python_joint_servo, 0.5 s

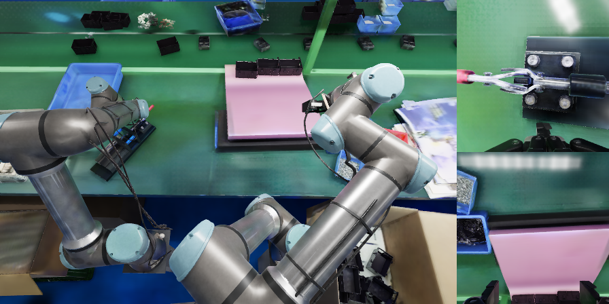R joints 45 -127 111 -95 -69 -41, 375 -333 424, 48 3 -88, -1 100 3, 87. L joints 97 -61 104 -144 -96 -57, 628 455 40, 20 -9 -98, -87 45 -22, 0. Camera -122 -46 1039, 49 1 -87, 1 -100 0
right.servo_j([0.787, -2.213, 1.943, -1.650, -1.206, -0.714])
right.gripper.move(0.087)
left.servo_j([1.685, -1.058, 1.811, -2.516, -1.683, -0.991])
left.gripper.move(0.000)

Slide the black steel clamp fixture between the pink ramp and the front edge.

left.servo_j([1.668, -1.070, 1.832, -2.508, -1.699, -0.966])
